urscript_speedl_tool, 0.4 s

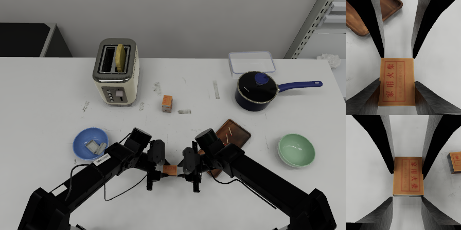R 31 844 257, -66 75 1, 2 1 100, 32. L -18 842 259, 69 72 -3, -2 -3 -100, 37. Camera 902, 0 87 50, 100 -1 0

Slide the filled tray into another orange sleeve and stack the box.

speedl(in_tool([-0.092, 0.031, -0.095, -0.09, -0.21, 0.13]), a=5) # right
rq_move(166) # right
speedl(in_tool([0.003, -0.089, -0.045, 0.39, 0.02, -0.39]), a=5) # left
rq_move(152) # left
